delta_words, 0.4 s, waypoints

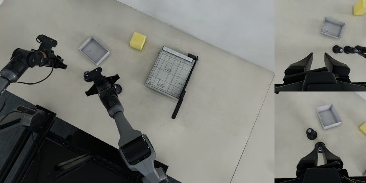R -173 1014 251, -28 83 48, 87 0 50, 11. L -362 955 335, 15 94 30, 90 -1 -44, 34. Camera 1101, 0 98 19, 100 0 0

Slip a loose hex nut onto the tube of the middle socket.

R right 1 down 3 near 2 tipnear 3 tipright 2 close 11 L right 0 tipaway 0 open 1
